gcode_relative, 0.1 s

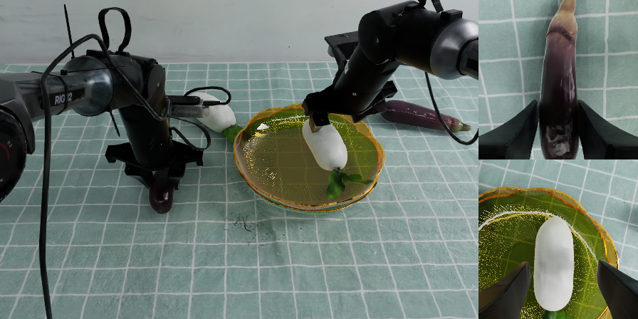R 514 -110 93, 39 10 -91, 28 -96 2, 68. L 436 173 29, 13 -1 -99, -6 -100 0, 38. Camera 1 46 521, 70 0 -71, 0 -100 -1

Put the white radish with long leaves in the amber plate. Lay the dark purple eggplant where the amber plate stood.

T1 G91 G1 X4.3 Y-12.5 Z1.4 A-1.6 B-0.6 C3.5 S68.9
T2 G91 G1 X-0.4 Y0.2 Z-0.1 A0.0 B0.0 C0.0 S54.8
